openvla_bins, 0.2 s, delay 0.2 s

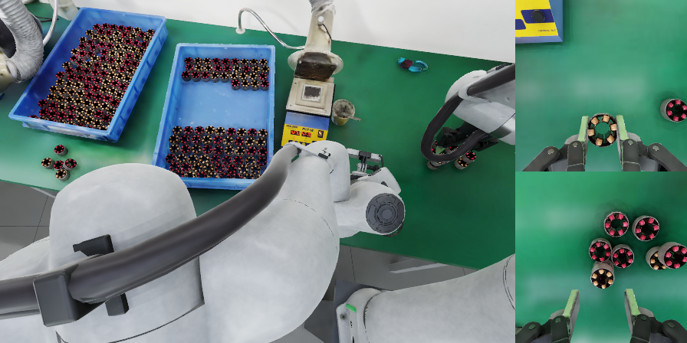R 570 -61 828, 0 41 91, 98 16 -7, 55. L 244 53 803, 9 -5 99, 98 18 -8, 34. Camera 831, 0 -40 -91

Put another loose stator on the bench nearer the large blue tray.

128 128 128 128 128 128 155 128 128 128 128 128 128 0
